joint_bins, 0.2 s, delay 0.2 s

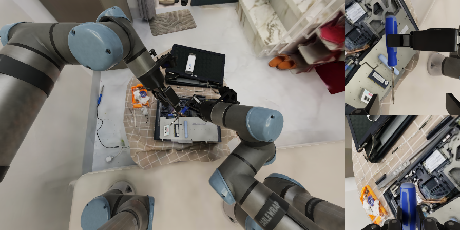R joints -44 -79 -133 -16 92 86, 440 -27 129, 44 50 -75, -47 -58 -67, 21. L joints -89 -96 -90 -116 60 50, 400 44 194, -44 -50 -74, -49 -56 67, 88. Camera 229 24 628, 31 4 -95, 6 -100 -3

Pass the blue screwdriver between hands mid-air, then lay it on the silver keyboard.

127 129 134 96 127 134 1 128 128 128 128 128 128 255
